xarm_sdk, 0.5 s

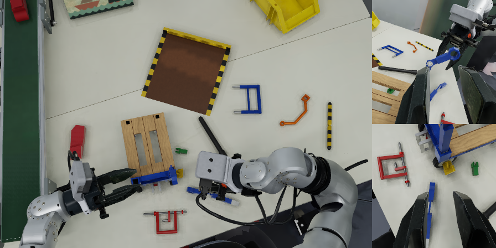R 234 -59 110, 31 54 -78, 88 -48 2, 25. L 267 78 167, 3 -100 1, -93 -2 36, 29. Camera 78 37 947, 32 -11 -94, -33 -94 0
right.set_servo_cartesian([233.7, -59.1, 110.5, 178.7, -38.9, 62.2])
right.set_gripper_position(256)
left.set_servo_cartesian([266.6, 78.0, 167.0, 88.2, -69.0, 3.2])
left.set_gripper_position(301)

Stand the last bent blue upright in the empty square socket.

right.set_servo_cartesian([216.5, -61.1, 66.2, 180.3, -34.4, 55.6])
right.set_gripper_position(269)
left.set_servo_cartesian([262.0, 69.0, 186.4, 69.9, -62.4, 22.3])
left.set_gripper_position(309)
